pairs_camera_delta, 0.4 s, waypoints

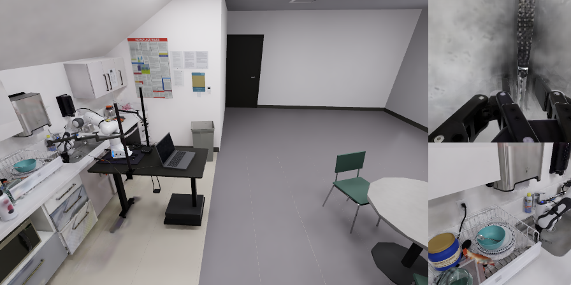R -1762 260 2504, 1 89 45, 24 44 -87, 36. Camera 1231, 0 -89 -45

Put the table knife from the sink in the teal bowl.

position x=+0 y=-3 z=-2 rotation rx=-0.1 ry=+0.0 rz=+0.0 grip=-35
